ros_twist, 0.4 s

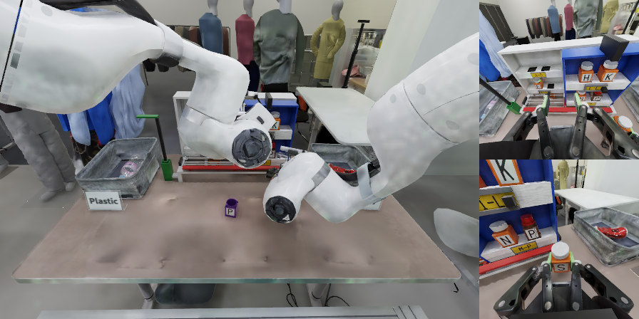R 562 -186 97, 89 -30 -36, -32 -95 -1, 39. L 564 9 262, 93 8 -35, 8 -100 0, 59. Camera -58 15 561, 83 -3 -55, -2 -100 2

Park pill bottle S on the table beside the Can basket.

right_twist: {linear: {x: -0.008, y: -0.122, z: -0.053}, angular: {x: -0.02, y: -0.02, z: -0.14}}
right_gripper: {position: 0.000}
left_twist: {linear: {x: 0.027, y: -0.131, z: 0.013}, angular: {x: 0.00, y: 0.00, z: -0.10}}
left_gripper: {position: 0.058}
